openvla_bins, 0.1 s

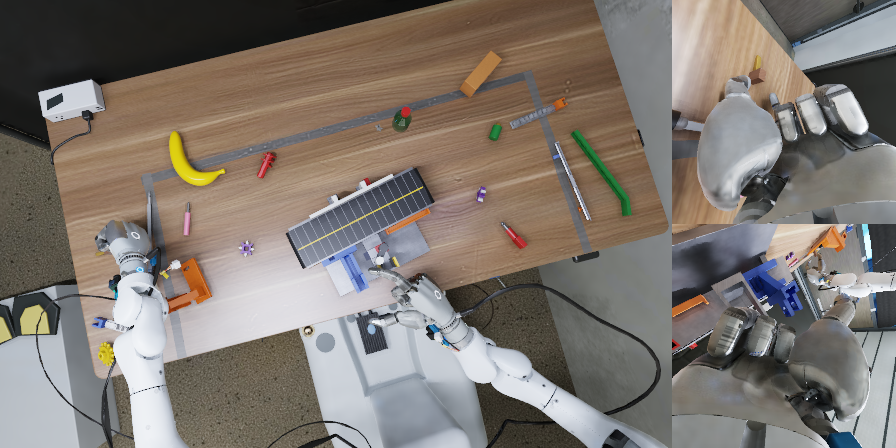R 81 158 978, -94 -3 35, 2 99 13, 95, tips -76 -113 229, -77 -227 226, -28 -145 132, -7 -147 129, 13 -153 122. L -531 59 1096, -82 21 53, -19 -98 9, 39, tips -69 143 219, -71 195 220, -33 152 123, -12 154 120, 8 159 113. Camera 1133, 0 -11 -99

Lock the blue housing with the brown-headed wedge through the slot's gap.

128 128 128 128 128 128 255 128 128 128 128 128 128 128 128 128 128 128 128 128 128 128 126 128 131 128 128 128 102 128 128 128 128 128 128 128 128 128 128 128 128 128 128 128
